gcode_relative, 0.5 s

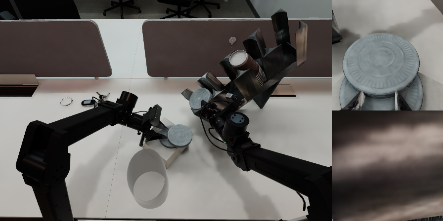R 432 -140 186, 92 35 -15, 11 -63 -77, 24. L 346 14 117, -13 -89 -43, -99 14 1, 35. Camera -16 -3 733, 61 2 -80, 1 -100 -1

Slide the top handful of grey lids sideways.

T1 G91 G1 X-19.3 Y-6.7 Z2.7 A0.0 B0.0 C0.0 S23.6
T2 G91 G1 X2.8 Y22.0 Z0.1 A0.1 B0.0 C0.0 S33.7
